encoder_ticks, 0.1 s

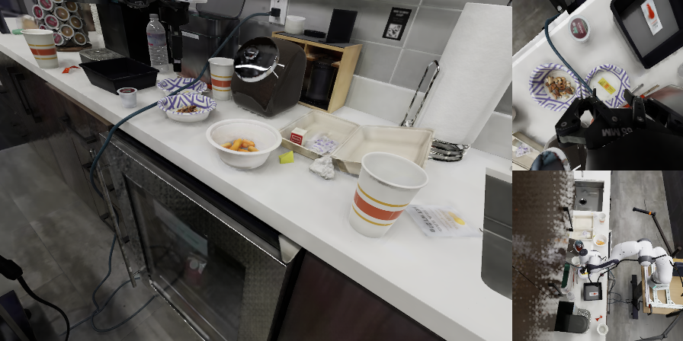R joints -11 30 11 -93 -4 123 33, 684 -6 93, -1 4 -100, 54 84 3, 67. Camera 207 -687 304, 66 48 -58, 64 -76 10
1925,2389,2177,994,2004,3446,2423,67

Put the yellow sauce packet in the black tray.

1985,2386,2111,994,2026,3453,2783,77
